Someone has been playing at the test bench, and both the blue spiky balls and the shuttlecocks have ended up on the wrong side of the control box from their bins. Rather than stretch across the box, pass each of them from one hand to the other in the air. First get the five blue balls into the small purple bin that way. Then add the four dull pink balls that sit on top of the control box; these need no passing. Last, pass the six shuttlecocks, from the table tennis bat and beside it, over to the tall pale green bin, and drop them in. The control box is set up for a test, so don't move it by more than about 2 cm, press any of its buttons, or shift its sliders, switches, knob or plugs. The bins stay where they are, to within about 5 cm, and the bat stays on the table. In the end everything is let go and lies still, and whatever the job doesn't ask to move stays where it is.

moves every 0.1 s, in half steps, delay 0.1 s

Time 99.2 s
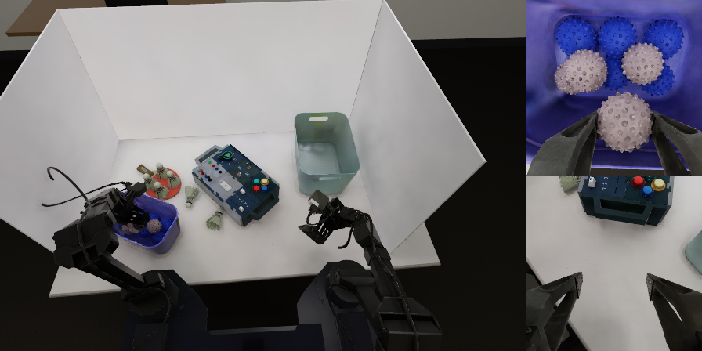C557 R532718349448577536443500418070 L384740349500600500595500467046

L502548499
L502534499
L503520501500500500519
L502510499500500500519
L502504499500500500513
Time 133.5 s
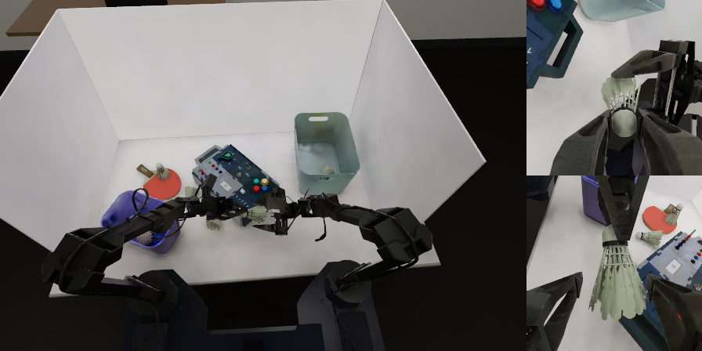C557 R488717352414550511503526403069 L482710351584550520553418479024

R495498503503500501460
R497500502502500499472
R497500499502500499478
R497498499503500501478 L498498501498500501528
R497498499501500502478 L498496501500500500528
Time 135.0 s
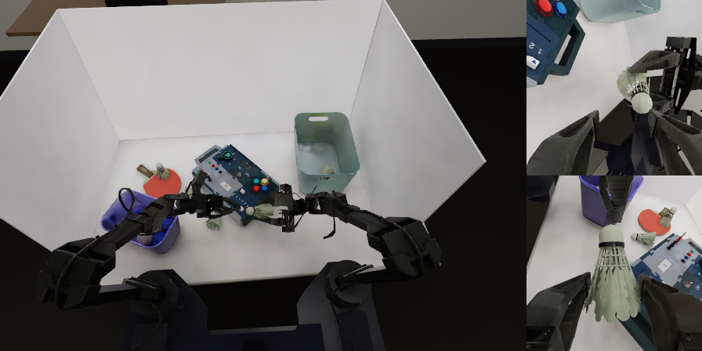C557 R497712354415551511503526403051 L471705352584551519554419479054

R618474585495506463490 L374508574493498529506
R617478600495506456490 L377518589491498537500
R611484609492506452490 L384526596490498543500
R607488611491506451490 L386528599490498543500
R606488617494508451490 L385530602490498543500
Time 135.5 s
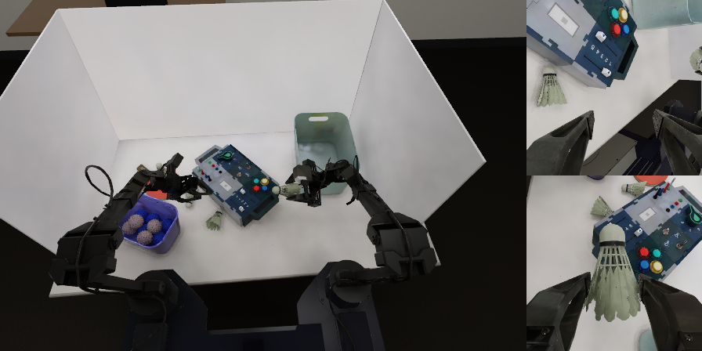C557 R521707374435576509506517402051 L445709370567573516574435486059

R609490617494508451490 L385528605492498542500
R608486620494508451490 L383528606493498543500
R608486620492510452490 L384528608493496543500
R610488619494510451490 L384526608493496543500
R612492618494508451490 L383524606493496543500
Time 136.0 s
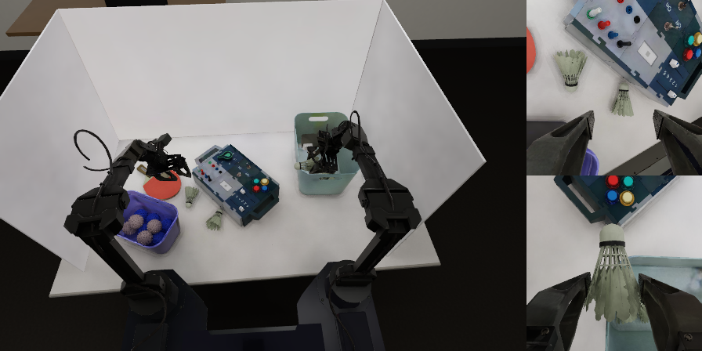C557 R542706400467594505505507400052 L420717392540591509591460492059

R608504616494508451490 L382524604493498543500
R606516612492510452490 L382522604493498543500
R583534586497508463490 L384526603494496542500
R561548560500506474490 L387530601494496542500
R538538535503504486490 L405536585498496533500
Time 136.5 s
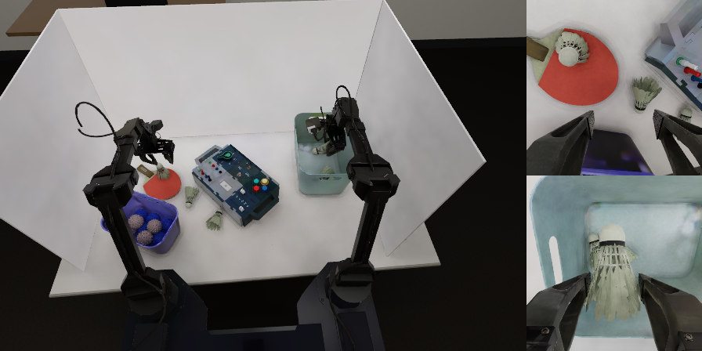C557 R560715419497600498503498400052 L397726414510599500599490495059

R523524521506502494490 L423538568501498523500
R516504513507502496490 L449526543504498514500
R514494507505502497490 L471516524504498507500
R512490504505502497490 L486498514505498504500
R511488502 L489488512507498503500
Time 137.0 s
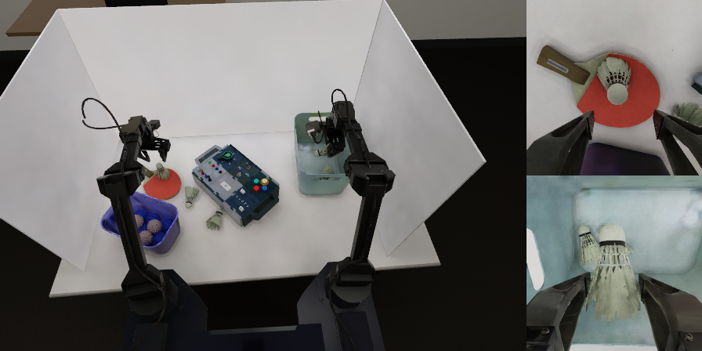C557 R562719422500600498503498400052 L388736422501600497600499495059

R511490502 L489480512507498503500
R511490502 L491480511507498503500
R508490502 L491478511507498503500
R506488501 L492478510507498503500
R504490499 L493482507506498501500
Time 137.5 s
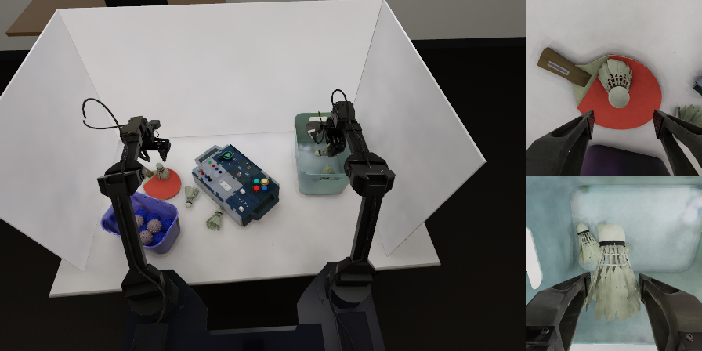C557 R562719422501600499502499400052 L387736422501600498600499495059

R501490502 L492482506
R501494502 L496484505
L499484506
L502490503
L503494501
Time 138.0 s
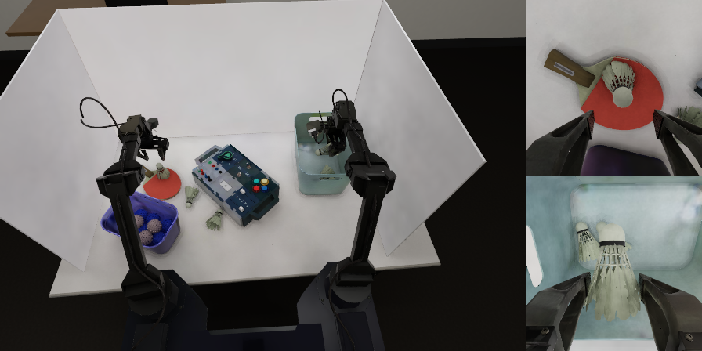C557 R563718422501600500502500400052 L386735423500600500600500496059

hold
hold
hold
hold
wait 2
R500500500500500500520 L502510499
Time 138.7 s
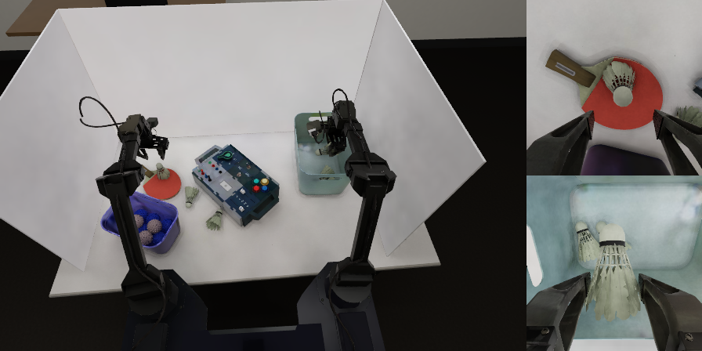C557 R563718422501600500502500400052 L386734423500600500600500496059

R500500500499500503520 L501518497
R500500500500500500515 L502538496
L503560491
R500488500 L503568491
R500476500 L502574489
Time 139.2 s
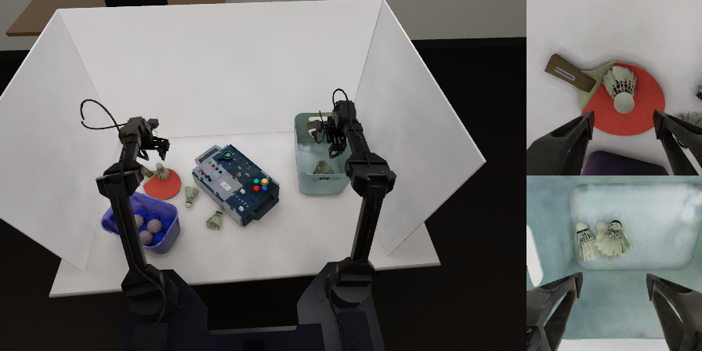C557 R563718422501600500502500400069 L386738424499600503600501496059

R488452486 L504568488494500499500
R477434477 L504558488494500499500
R448438443506498513500 L504544488493500500500
R418456413506494527500 L504536488492500498500
R401476393508492541500 L504532488492500498500
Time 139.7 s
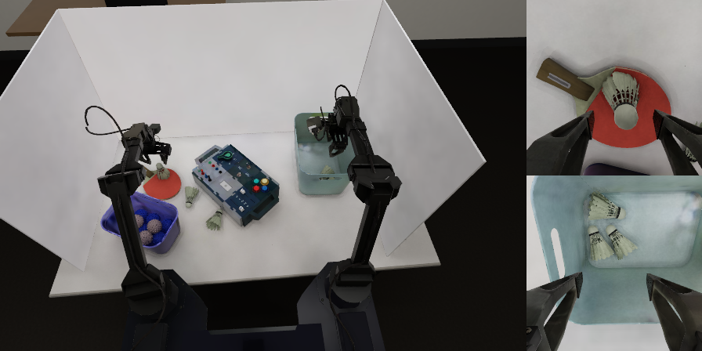C557 R557707412494600502501502400069 L386744424499600503600501496059

R396490386510488548500 L504528488494500499500
R397500384511488553500 L503526491494500499460
R397506384510490556500 L503528491494500499460
R398508383509492557500 L503526491494500499464
R399510384509492557500 L503516493497500499483
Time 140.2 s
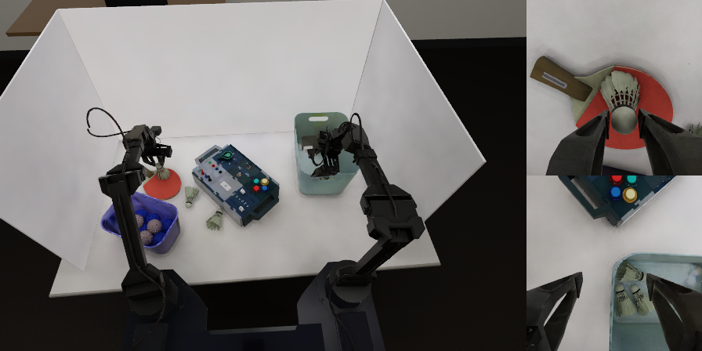C557 R535704387456589510508515401069 L386746423500600501600500496024

R399512384506494556500 L503514493497500499486
R401512386506494556500 L503512493497500499487
R397514388504492557500 L503512493497500499486
R396514389503492555500 L503512493
R403518408500494543500 L503500493
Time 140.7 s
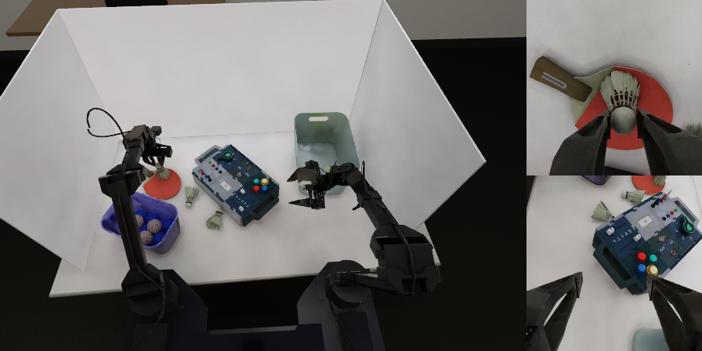C557 R513703361423562513507529405069 L386746423500600501600500496024

R414522425496496534500 L503488493
R438526457493498519500 L513456487
R455528479491500508500 L523426480499500498490
R476524492491502504500 L557406460506502487490
R488522493491500501500 L590400440511502476490
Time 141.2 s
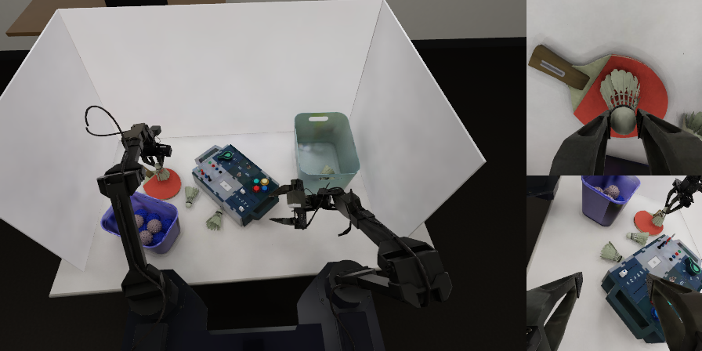C557 R501705352414550513504533406069 L390739418503600499600497497024

R495520496490500499500 L612414426512504468490
R497520495490500499500 L622430419515504464490
R497520495490500499500 L627442416513504462490
R497520495490500499500 L625450413512504461490
R498514497493500500500 L628454411513504458490
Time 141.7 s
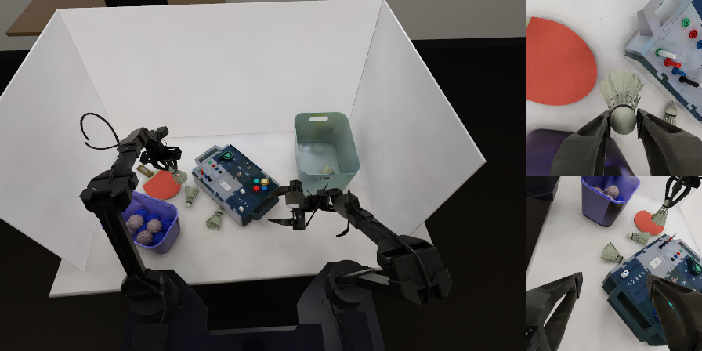C557 R500706352414550513504530405069 L415725401529595507596471494024

R499508498 L628456411513504458490
R498504497 L627458409512504461490
L627460409511504459490
L627462409511504459490
L627462409511504459490
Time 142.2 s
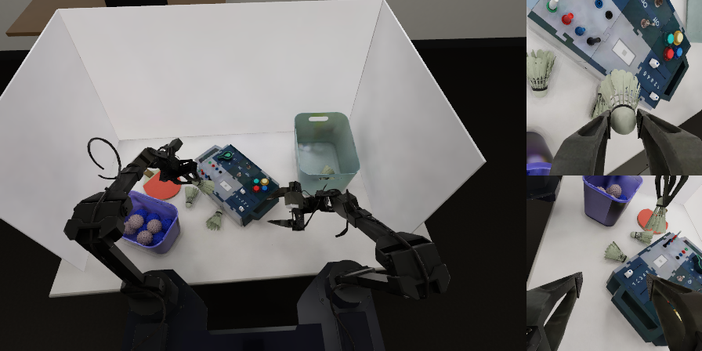C557 R500707352414550512504529404069 L443715381557581515582444488024

L627464409510504457490
L626466407508504458490
L623470407508502458490
L623476407508502461490
L607492419505502471490
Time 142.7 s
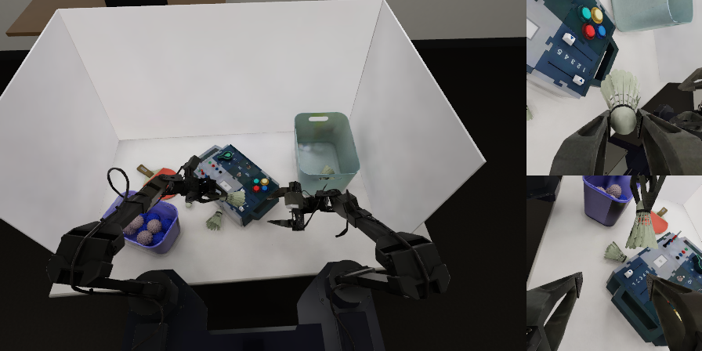C557 R500707352414550512504529404069 L470706360579558520561424480024

L592508429502502477490
L555526456499500488490
L526534478
L508528494
L502522496
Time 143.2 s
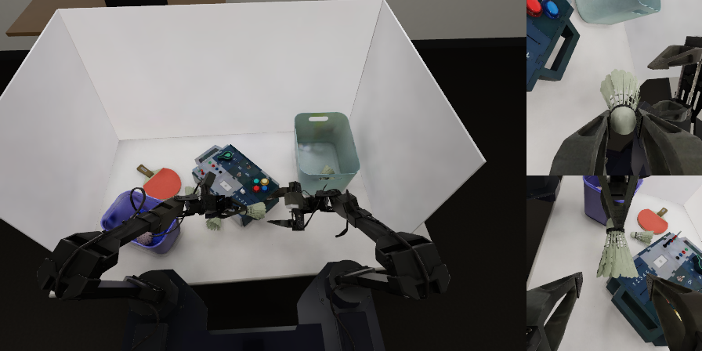C557 R500707352414550512504529404069 L482708352584550522554419478024

L502516496
L503514493
L504512495
L504514495
L502510496
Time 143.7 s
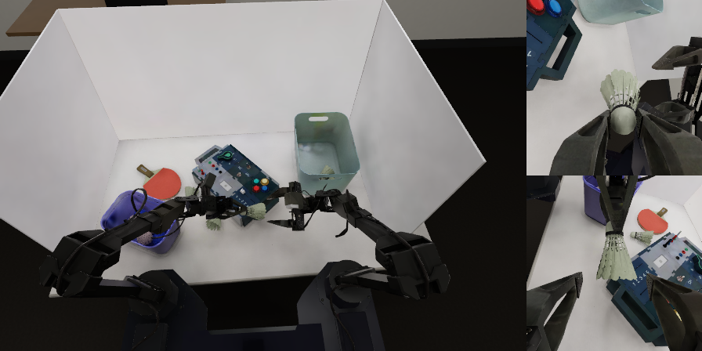C557 R500707352414550512504529404069 L482709352584550521554419479024

L501506497
hold
hold
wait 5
R494506502
R488512503
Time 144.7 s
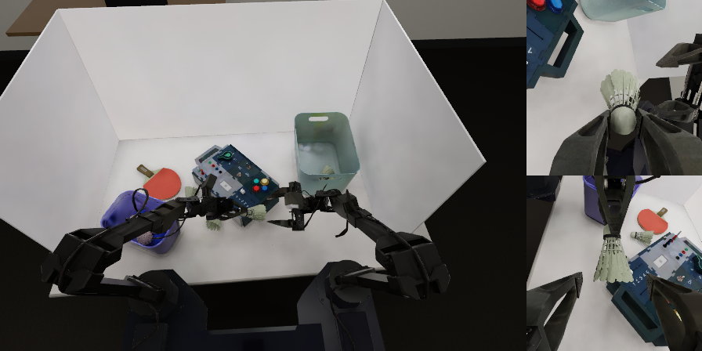C557 R500707352414550512504529404069 L482710351584550520554418479024

R469526504
R455538508
R447538506
R449532507
R461520509
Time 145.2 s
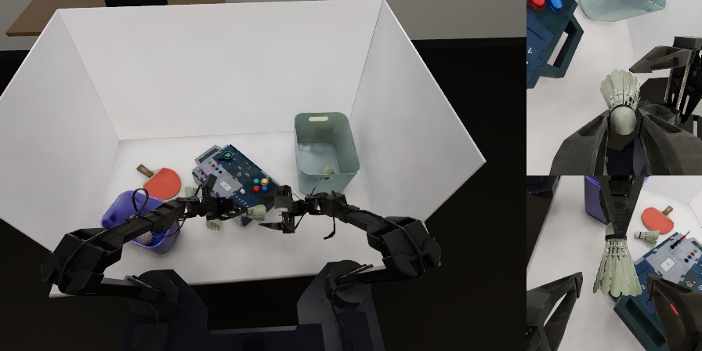C557 R491716352415551510505528404069 L482710351584550520554418479024

R470508513
R483498514
R491492511
R495490511
R496490508
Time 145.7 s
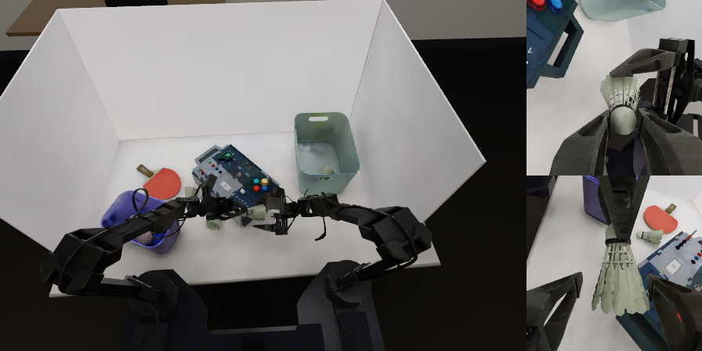C557 R488718353415551511504527404069 L482710351584550520554419479024

R494492509504498502460
R494494509503500501460
R493494504501500502472
R495494503501500502477
R495494503501498502477 L498500501499500498527
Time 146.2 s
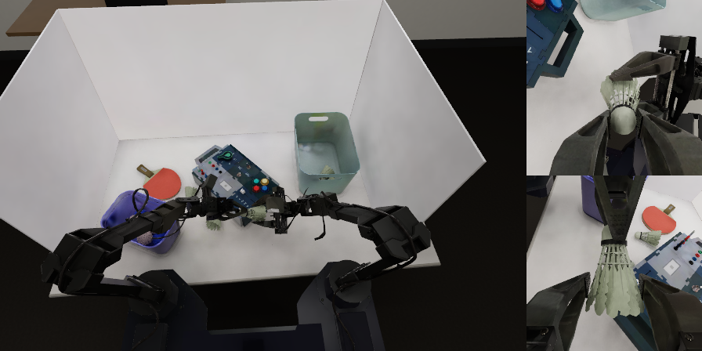C557 R488718353415551511504528404052 L483710351584550520554419479024

R495492503501498502477 L497496499499500498527
R495494503 L498498501500500500519
R497496502 L497500502
L497498502
L497498502
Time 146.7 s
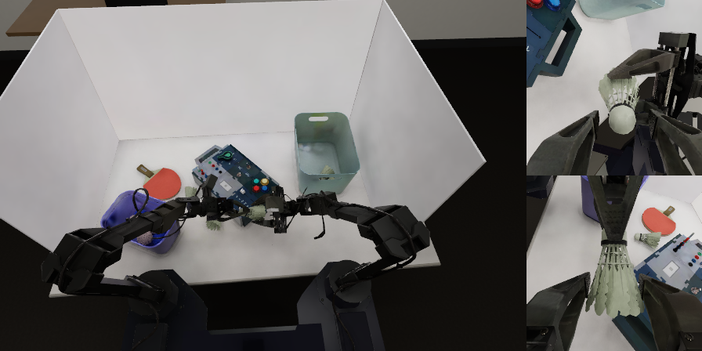C557 R487717354414550511505528404052 L483710351584550519553418478049

R511492498 L487492502
R521486496 L478490500
R554472505 L451484494
R582464515501504497490 L428482490
R607466546497506485490 L416512500501502523521
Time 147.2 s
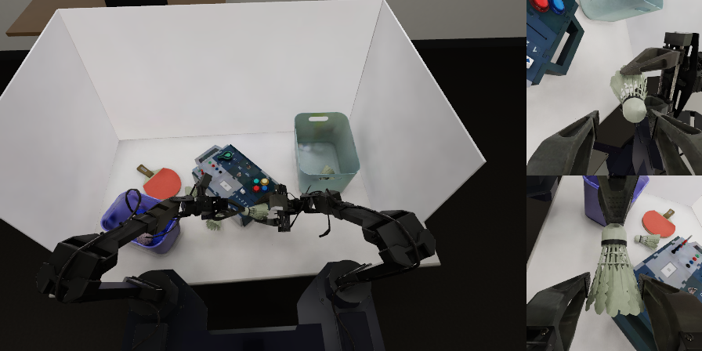C557 R494712355414550510505528404052 L475707350584550520553418478049

R618470573496506472490 L418544514503504544521
R616476603495506463490 L433568523504506557512
R612482615495508456490 L446572534508506562500
R606488624494508454490 L457574536509506564500
R604490628494508454490 L465576535510510563500
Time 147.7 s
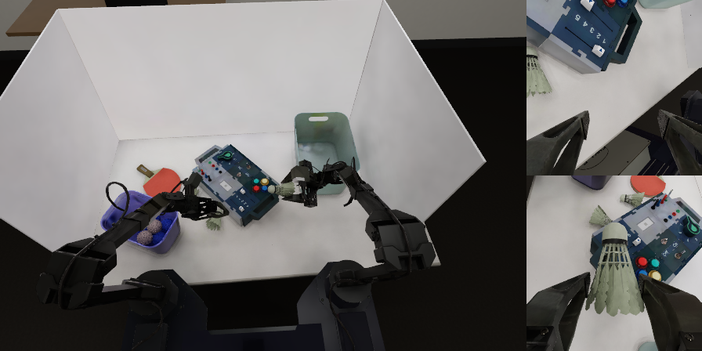C557 R517707375431572510506520402052 L460721353558579519581446477070

R603490631492508452490 L468576538510510563500
R603488631492508452490 L469576540510510563500
R603488631494506454490 L472576540513512563500
R606486631495508453490 L476574540513514563500
R607486633495508453490 L482566538512514554500
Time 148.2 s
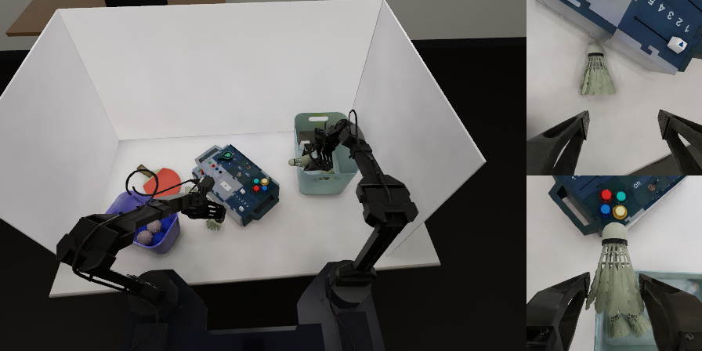C557 R538706404461592506506509401053 L451740359515597519596490473070

R607486633495508453490 L489560534511516546500
R604498628494508454490 L497544528509512528500
R604510625495508453490 L503532522505510516500
R584532598497508463490 L507514517505506504500
R565548572500506474490 L509504513
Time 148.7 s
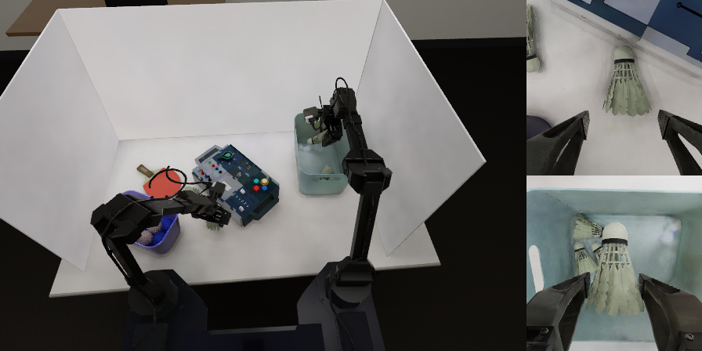C557 R557711430494600499503499400053 L448750363495598521594512467070

R541540540503504486490 L509496511
R526524521506502494490 L508496509
R516500513508502497490 L508494509
R511492505 L508494509
R513488501 L507496507
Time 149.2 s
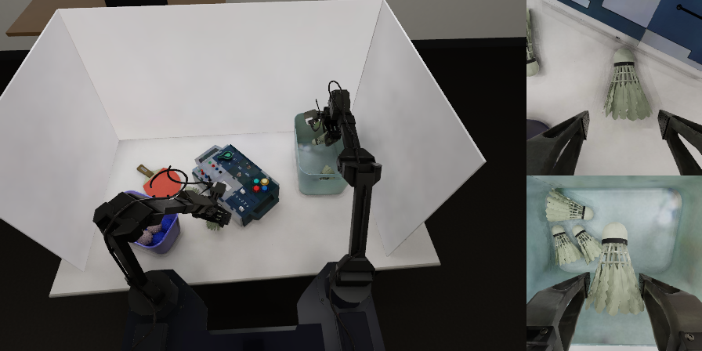C557 R561719436500600499502499400053 L449750363496597523594512467070

R510488501 L506496506
R510486501 L504498502
R509488499
R510486501
R508484502
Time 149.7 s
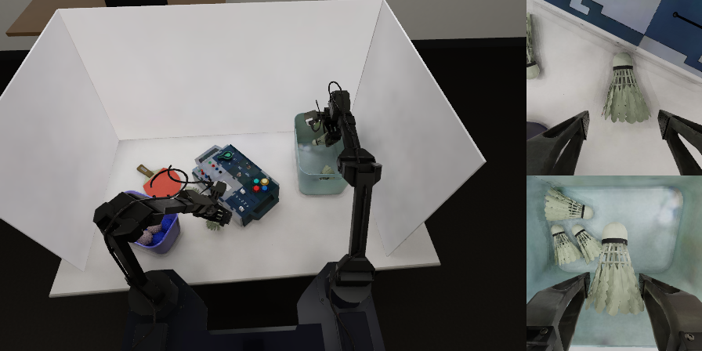C557 R562720436500600498501498400053 L449750364496597523594512467070

R504484502
R501486502
R500490500
R500494500
hold
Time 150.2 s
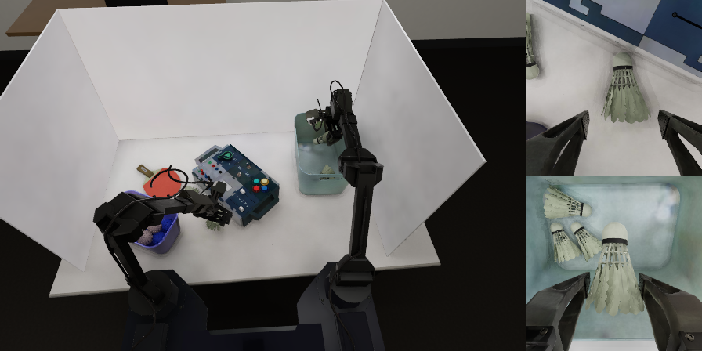C557 R563718436500600500501500400053 L449750364496597523594512467070

hold
hold
R500500500500500500519 L501506502
R500500500500500500519 L499514503500498500500
R497500499500500500515 L498536508499494503500
L498552511499492503500
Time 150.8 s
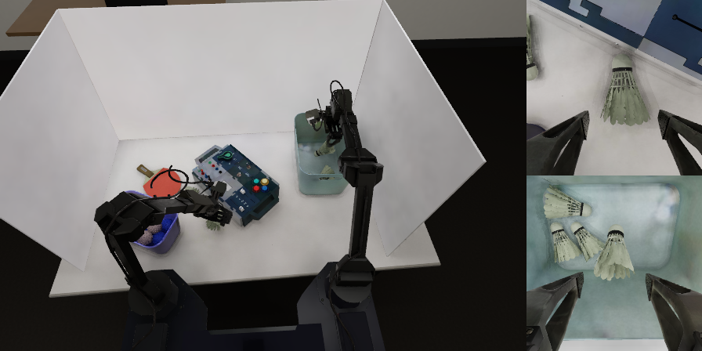C557 R563718436500600500501500400069 L449752365496597524594512469070

R497488499 L498556511
R500474500 L496550512
R488450482500500500483 L497538509
R472432466501500502483 L496530508
R445438431492514513489 L491520504
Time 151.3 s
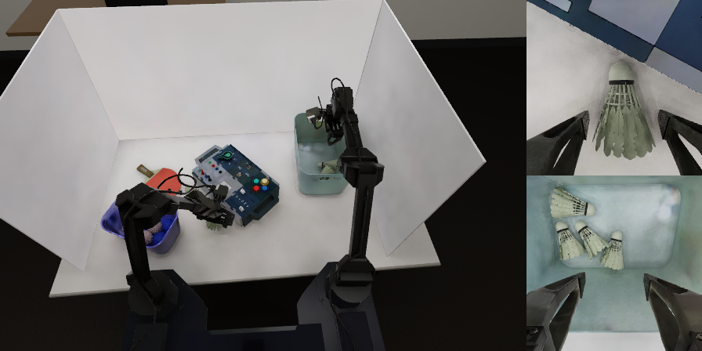C557 R562711433500600500500500400055 L450761367495597524595512470070

R420460404482526524500 L491510504
R413480397474536534500 L489506502
R417492399470540539500 L491504501
R420500402470542541500 L491506501498498501460
R423504402470542541500 L491508501498498501460
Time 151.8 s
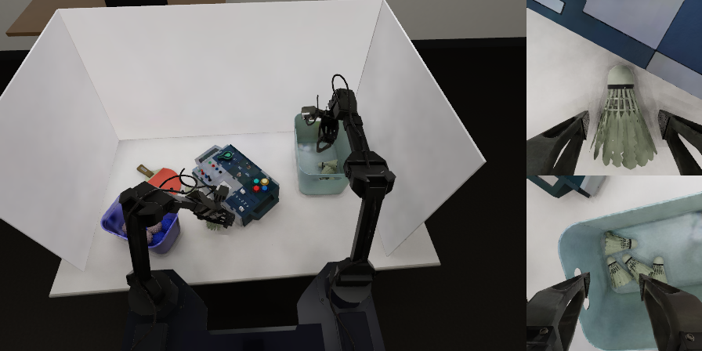C557 R545705411475596486476480405053 L450762367495597524594512470057

R427506404468544543500 L493508500498498501472
R428506406468544543500 L497502502500500500485
R428504406468546543500 L496502501500500500485
R427504407468546543500 L496502501500500500485
R425506408468546543500 L496490498
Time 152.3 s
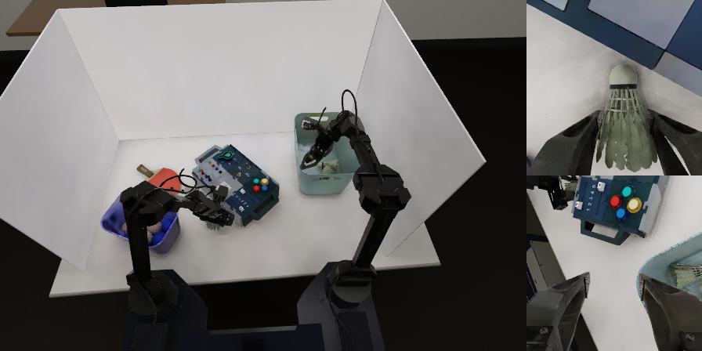C557 R529704390441579481457450425053 L450763368495597524595512470044

R428506409465546542500 L498478497
R426506410465546542500 L501444494499498496490
R427508412465546542500 L505414489501498490490
R425510413465546542500 L518396483502494470490
R421512413465544542500 L526394473502490453490
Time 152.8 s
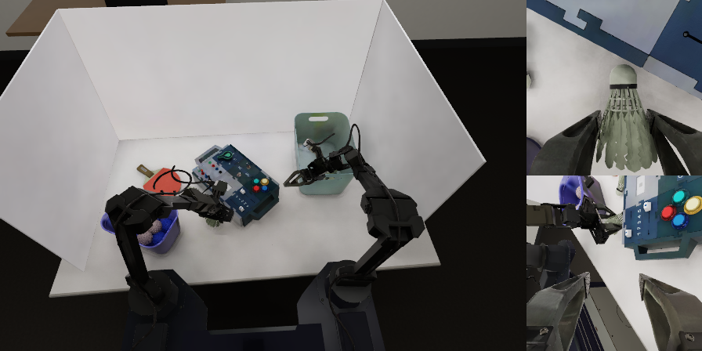C557 R514704369415552492456422455053 L451750367502597524595506469044

R419514421468536535500 L535398470504486440490
R421518428474530529500 L546402465505486435490
R437520453483518518500 L555408464504484433490
R454522473487508509500 L561412462501484432490
R473520489491504504500 L564416463501486432490
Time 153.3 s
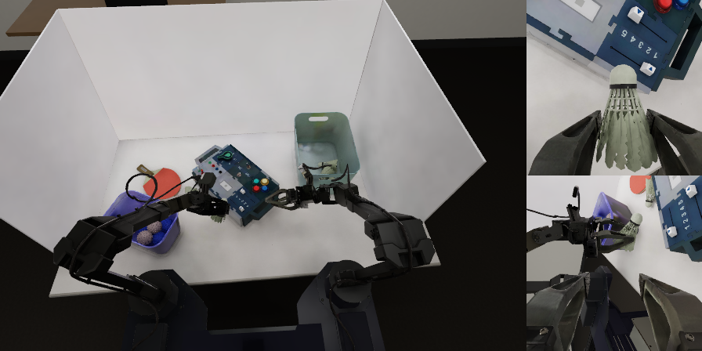C557 R499704357406535504465410474053 L462728361544585530589463474044

R488518496493502500500 L567418460501486432490
R495518496493500500500 L569422459499486433490
R498518497493498500500 L571424458499488433490
R497518495493498500500 L579432453501490432490
R497516495493498500500 L586442448499492433490
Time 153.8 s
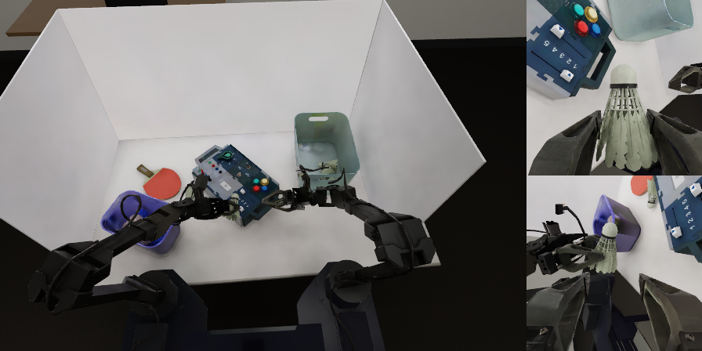C557 R498705357406535505465410475053 L477709354576552538562425478045

R497514495493498500500 L569490456497492442490
R498510497 L553534467497492452490
R498506497 L524550486495492470490
L506548494495494484490
L499528496497496495490
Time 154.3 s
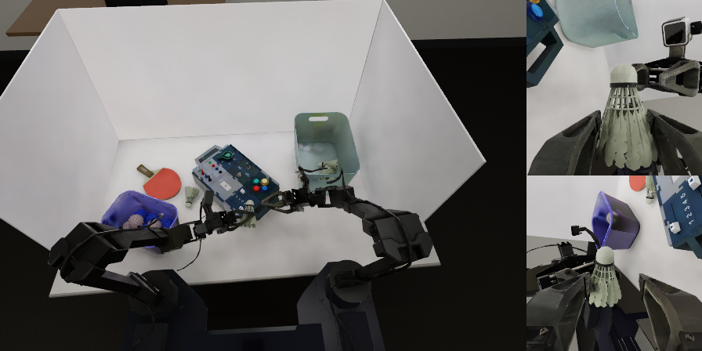C557 R498707356406535503465409477053 L488711348587526541537409480045

L497516492
L499510491
L499510488
L499508488
L499506488
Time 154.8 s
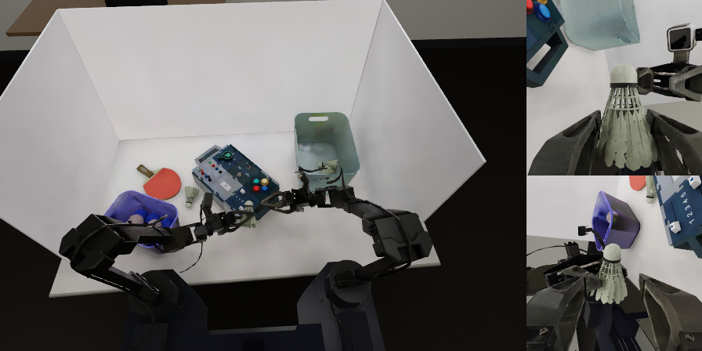C557 R498707356406535503466409477053 L488713348587526543536409482045

L500506493
L501506494
L502502496
hold
hold
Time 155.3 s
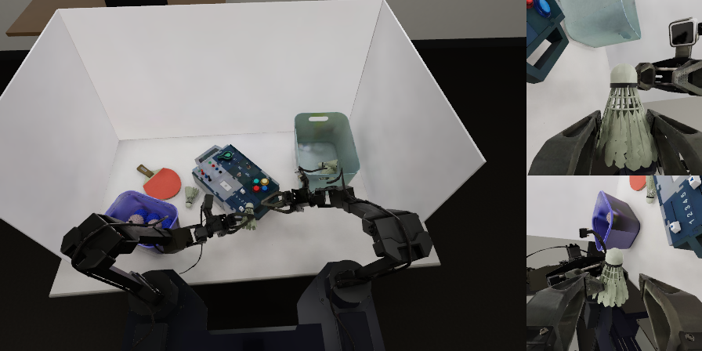C557 R498707356406535503466409477053 L488713347587527542537409481045

hold
R491502501498502501500
R482506502496502501500
R461514502487504502500
R443520504477508501500
R437520506484506501500
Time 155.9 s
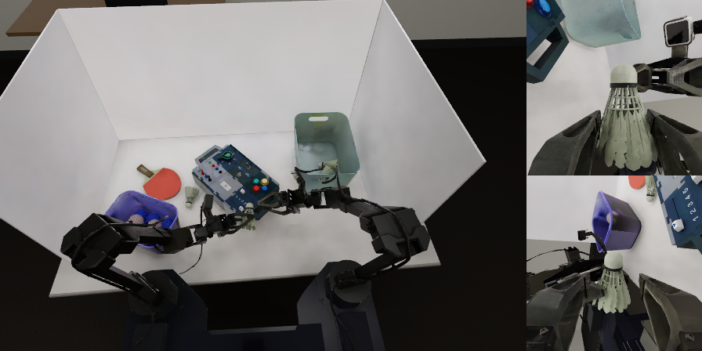C557 R492709355406534503466407487053 L488713347587527542537409481045

R439514509496504501500
R454508514
R467504512
R482498512
R491494511
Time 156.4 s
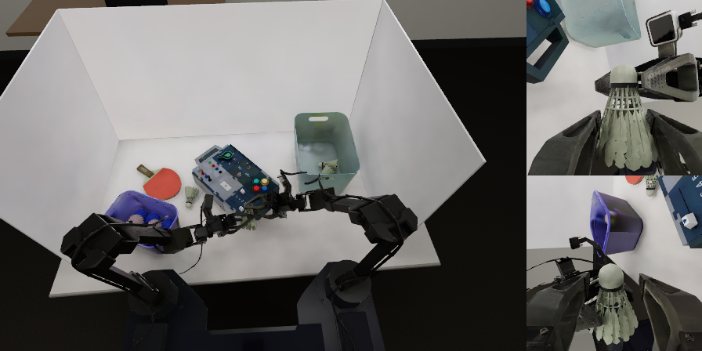C557 R483713356406535503465407491053 L488713347587527542537409481045

R495492511
R496494508
R496492508504498502460
R494494506503500501460
R495498503501500502471
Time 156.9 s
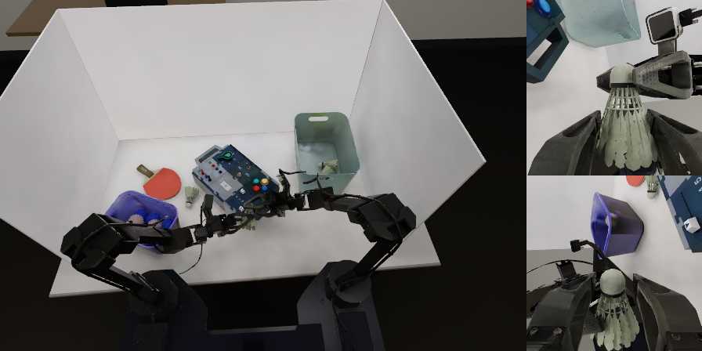C557 R482712357406534503466407490024 L488714347587527542537409482045

R497500499500500500486
R497500499500500500486
R497500499500500500486
L497498499502500499527
L498498497502502499527
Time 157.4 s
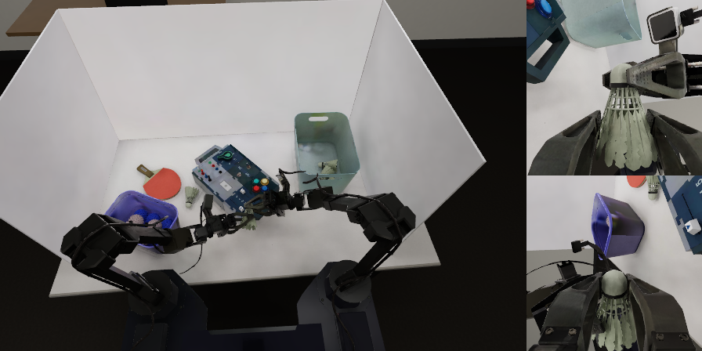C557 R482712357406534504466407490024 L488713347587526542537409482051

L497498499500500500519
L496502501
L497504499
L496504501
R513496501 L485502496
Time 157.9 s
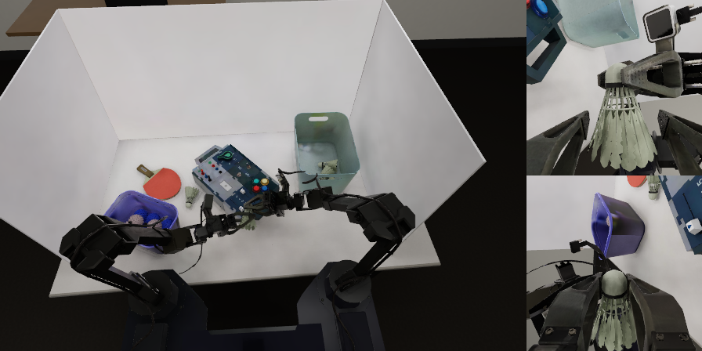C557 R482712357406534504466407490024 L488713347587526542536409480070

R523490499 L477498491
R552482506 L446490490
R577474511502500499490 L418488489
R602474538504492485490 L396494516499500513500
R574484528504492485490 L421502521498502516500
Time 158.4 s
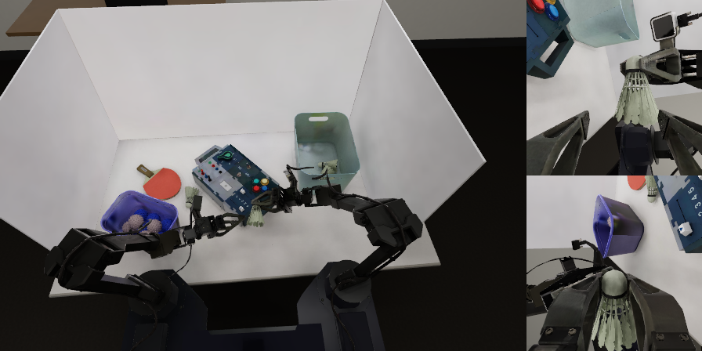C557 R493709360407536502464407489024 L475711345587527541537409482070

R578480549509488477490 L410512538496504527500
R584478569513480462490 L400514563494510538500
R602474600518476452490 L377518593492508549500
R604478614520474446490 L375522604490510554500
R600480619521472445490 L379524607491510556500
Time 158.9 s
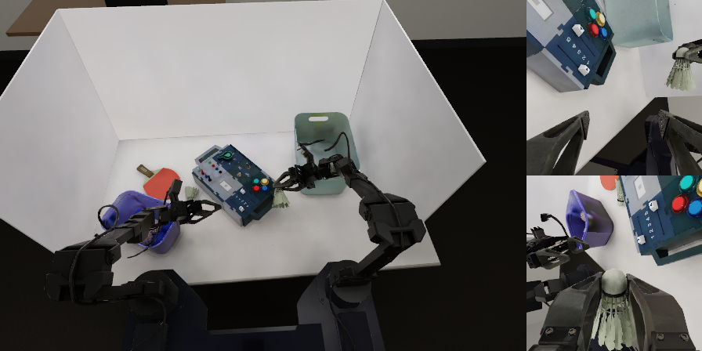C557 R511704377421560493443422473024 L453715359577553534560421486070

R597482621520472443490 L379528611491510556500
R597480621519472445490 L380528616491508556500
R598480622519474445490 L383542613490508554500
R599478624521476445490 L386552614491508556500
R600486626521476445490 L404576602493508555500
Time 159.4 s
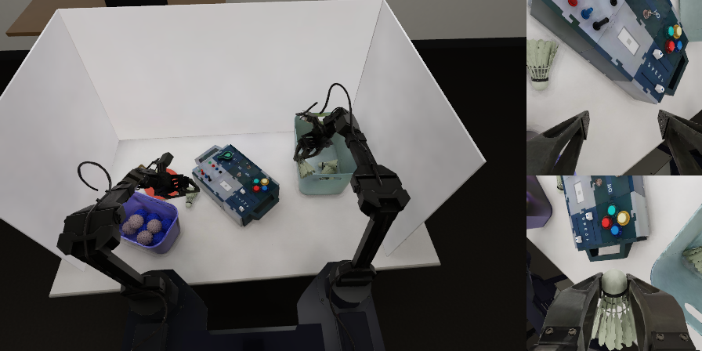C557 R531701403454588489427456448024 L429725381551583520586450486070

R597494625521474445490 L419596592493506555500
R591522615521474445490 L452600565497506543500
R582546606521474445490 L480594547499506532500
R553564573518480459490 L495564532503504519500
R529570543515486471490 L498540526504502509500
